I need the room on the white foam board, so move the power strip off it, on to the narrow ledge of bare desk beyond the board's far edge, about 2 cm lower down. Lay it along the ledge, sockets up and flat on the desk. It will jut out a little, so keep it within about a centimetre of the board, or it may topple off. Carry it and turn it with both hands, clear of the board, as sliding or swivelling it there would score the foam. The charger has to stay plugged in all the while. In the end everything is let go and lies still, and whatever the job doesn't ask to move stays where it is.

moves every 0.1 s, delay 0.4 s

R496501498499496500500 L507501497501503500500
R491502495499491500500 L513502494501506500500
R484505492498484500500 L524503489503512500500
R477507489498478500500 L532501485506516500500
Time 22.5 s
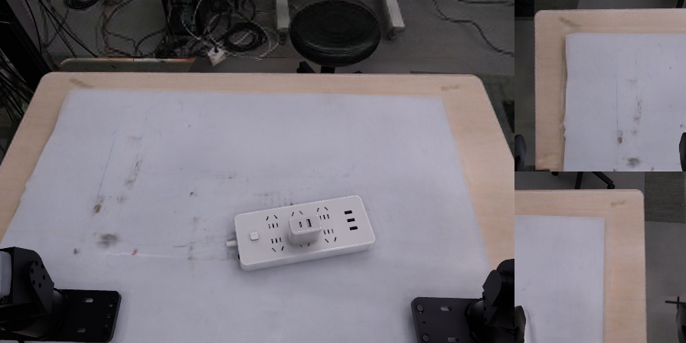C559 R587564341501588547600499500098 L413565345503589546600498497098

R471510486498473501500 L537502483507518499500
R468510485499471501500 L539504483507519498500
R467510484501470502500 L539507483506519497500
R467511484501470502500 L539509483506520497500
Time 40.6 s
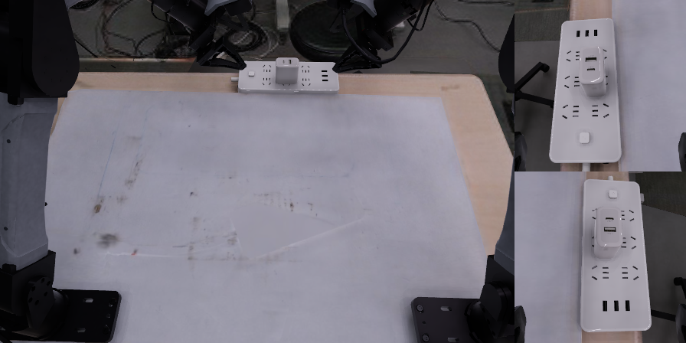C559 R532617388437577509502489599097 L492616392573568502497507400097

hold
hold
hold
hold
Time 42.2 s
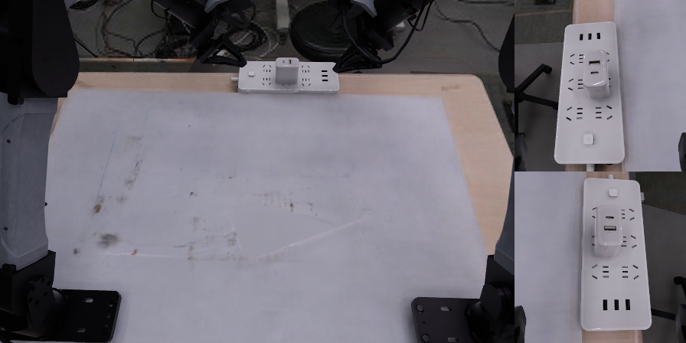C559 R532617388437577509502489599097 L492615392573568503497508400097

done
